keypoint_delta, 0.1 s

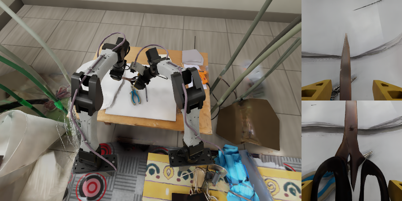R -85 777 609, -67 73 16, 24 1 97, 71. L -192 750 636, -19 94 29, 23 -25 94, 40. Camera 878, -1 85 52, 100 1 0

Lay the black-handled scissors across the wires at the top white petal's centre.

R500500500509501538490501459 L502506501503500502500501494
